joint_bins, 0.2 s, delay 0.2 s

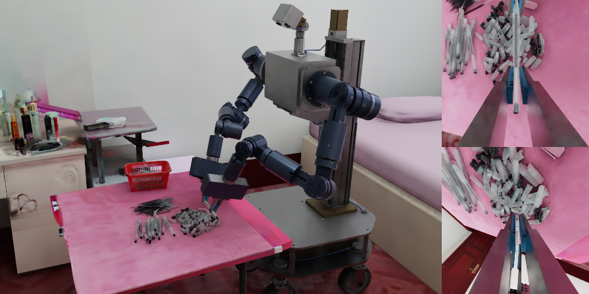R joints 142 -117 13 46 32 -56 -19, 446 106 80, 34 43 -84, -93 1 -37, 5. L joints -111 -75 144 -108 -25 80 34, 444 202 85, 25 -36 -90, -96 -1 -27, 9. Camera 947 1678 908, -32 -88 -34, -94 34 0

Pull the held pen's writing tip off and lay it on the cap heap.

130 133 121 134 133 129 132 0 128 128 128 129 127 128 129 0
